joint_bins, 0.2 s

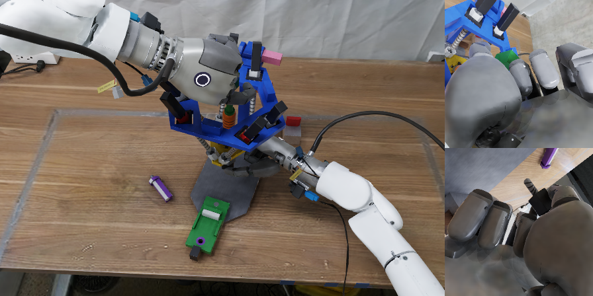R joints -43 -25 -23 -77 -10 27 26, 531 23 109, -20 85 -48, -97 -23 0, 22, tips -28 -152 233, -28 -187 237, -7 -141 131, 15 -145 126, 32 -144 124. L joints -90 43 151 -115 73 -2 35, 526 20 376, 81 -35 -48, -39 -92 0, 48, tips -53 132 239, -51 189 239, -18 134 146, 1 139 144, 16 150 121. Camera 2 10 853, 61 3 -79, 5 -100 1

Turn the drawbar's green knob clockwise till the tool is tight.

128 128 128 128 128 128 128 0 128 128 128 128 128 128 128 128 128 128 128 128 128 128 128 119 132 127 101 104 127 76 133 128 128 128 128 128 128 128 128 128 128 128 128 128 128 128
